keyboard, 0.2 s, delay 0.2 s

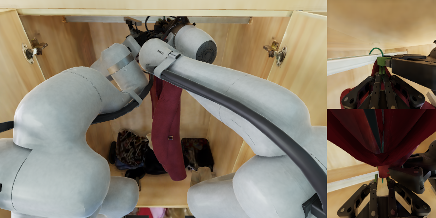R 5 137 792, -32 -7 94, -95 0 -32, 32. L 0 170 799, 69 -32 65, 69 4 -72, 5. Camera 1172, 0 59 81, 100 -1 0

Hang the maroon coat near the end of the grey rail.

R> r1 w1 x32 L> x5
